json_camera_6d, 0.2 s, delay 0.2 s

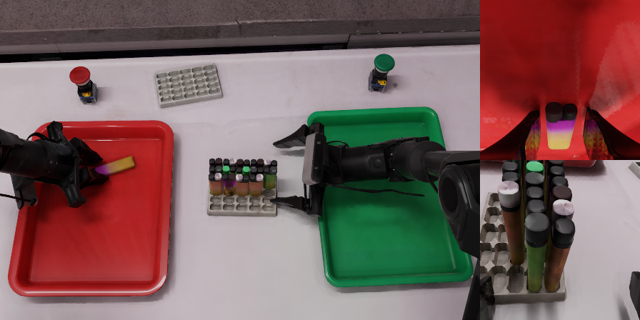R 68 22 925, -84 10 53, 8 -95 32, 100. L -256 19 936, 50 18 85, -37 -84 40, 33. Camera 871, 0 -43 -90
{"right": {"position": [0.068, 0.022, 0.925], "rotation": [-0.532, -0.310, -0.788, 0.083, -0.945, 0.316], "gripper": 0.100}, "left": {"position": [-0.256, 0.019, 0.936], "rotation": [-0.784, 0.510, 0.353, -0.369, -0.841, 0.396], "gripper": 0.033}}

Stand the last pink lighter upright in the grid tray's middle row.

{"right": {"position": [0.072, 0.025, 0.930], "rotation": [-0.550, -0.311, -0.775, 0.083, -0.944, 0.320], "gripper": 0.100}, "left": {"position": [-0.255, 0.019, 0.936], "rotation": [-0.791, 0.502, 0.351, -0.361, -0.845, 0.395], "gripper": 0.026}}
